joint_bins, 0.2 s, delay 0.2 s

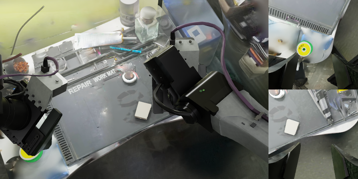R joints 34 90 66 -41 20 33, 310 -91 112, 53 -6 -85, -8 -100 2, 62. L joints 3 85 67 -64 22 49, 263 225 126, 16 -36 -92, -75 -65 13, 69. Camera 53 35 806, 39 -4 -92, -11 -99 0

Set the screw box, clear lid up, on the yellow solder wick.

137 144 141 123 134 145 180 125 128 131 128 136 122 203
